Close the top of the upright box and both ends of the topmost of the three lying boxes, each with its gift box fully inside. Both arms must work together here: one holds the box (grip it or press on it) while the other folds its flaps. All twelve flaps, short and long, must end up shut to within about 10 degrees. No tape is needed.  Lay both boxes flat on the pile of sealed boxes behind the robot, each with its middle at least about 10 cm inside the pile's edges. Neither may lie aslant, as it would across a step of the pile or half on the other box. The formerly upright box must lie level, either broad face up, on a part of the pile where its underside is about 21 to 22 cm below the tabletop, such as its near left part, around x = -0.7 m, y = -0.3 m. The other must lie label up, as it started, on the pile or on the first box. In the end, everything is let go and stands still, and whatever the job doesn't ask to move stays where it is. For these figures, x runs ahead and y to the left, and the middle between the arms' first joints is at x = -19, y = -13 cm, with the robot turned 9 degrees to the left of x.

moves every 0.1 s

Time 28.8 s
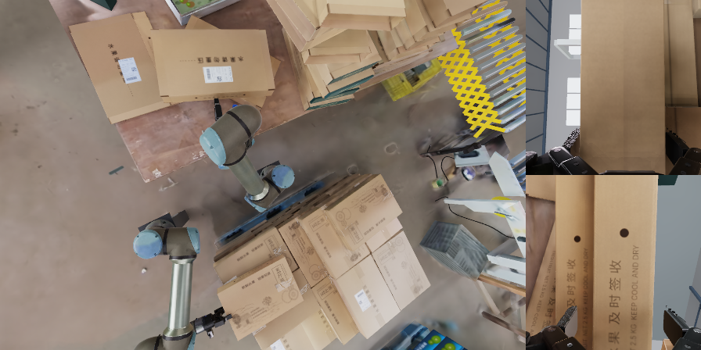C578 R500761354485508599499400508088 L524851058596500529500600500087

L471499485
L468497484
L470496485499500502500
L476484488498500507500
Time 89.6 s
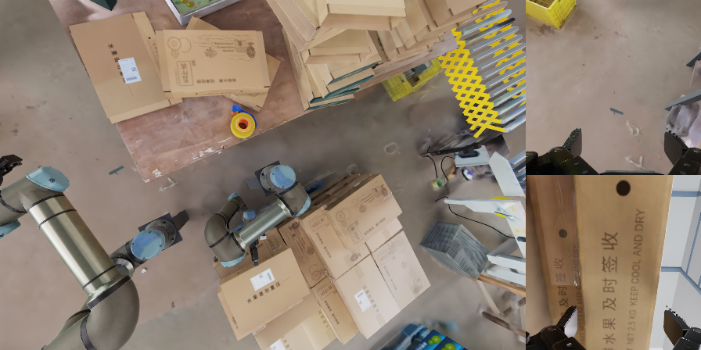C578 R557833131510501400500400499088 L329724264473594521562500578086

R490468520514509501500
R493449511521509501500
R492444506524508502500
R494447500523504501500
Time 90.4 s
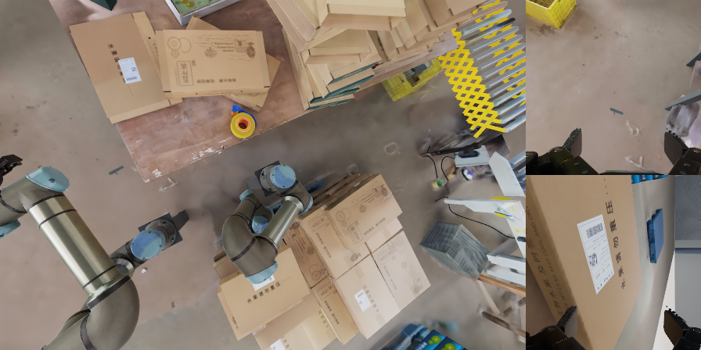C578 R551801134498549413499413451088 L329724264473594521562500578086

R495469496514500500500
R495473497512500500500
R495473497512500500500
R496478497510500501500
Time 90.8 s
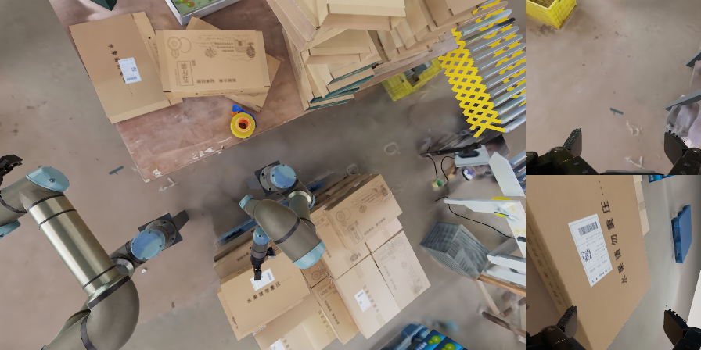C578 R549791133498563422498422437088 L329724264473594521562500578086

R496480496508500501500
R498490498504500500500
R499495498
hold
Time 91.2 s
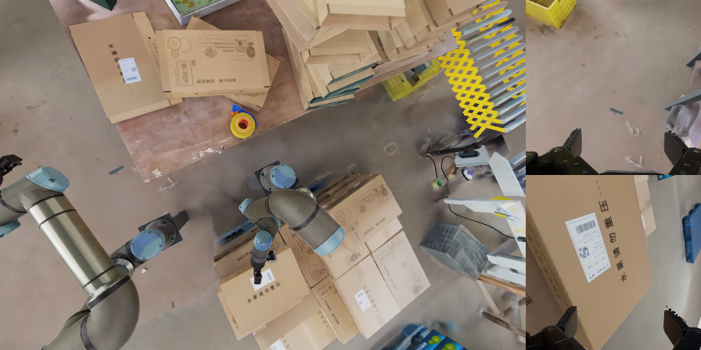C578 R548788132498567426498426433088 L329724264473594521562500578086

hold
hold
hold
hold
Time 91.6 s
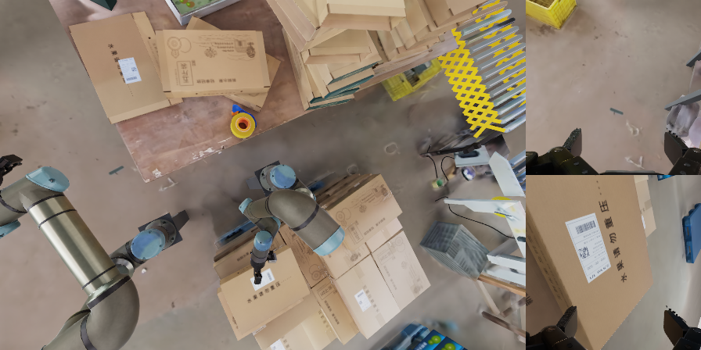C578 R549788132498567426498426433088 L329724264473594521562500578086

hold
hold
hold
hold
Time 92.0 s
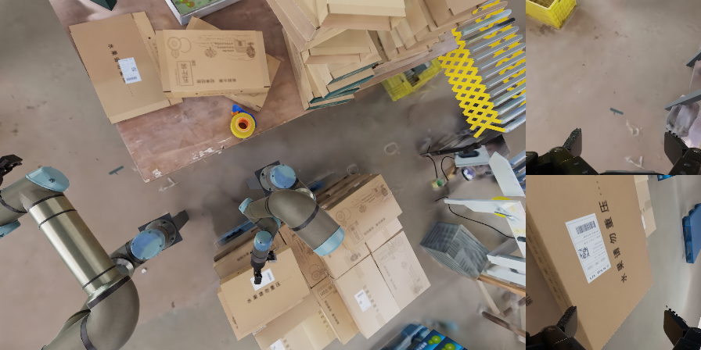C578 R549788132498567426498426433088 L329724264473594521562500578086

hold
hold
hold
hold
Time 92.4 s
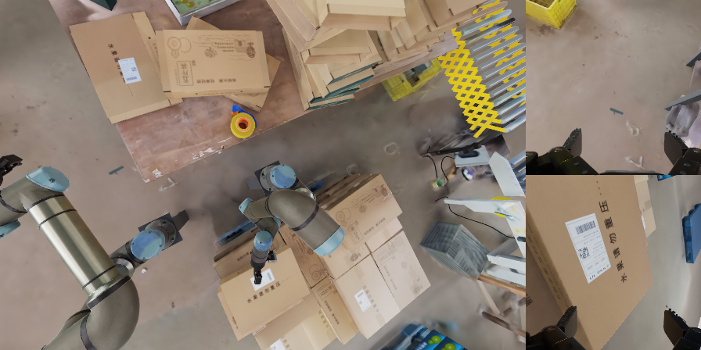C578 R549788132498567426498425433088 L329724264473594521562500578086

done
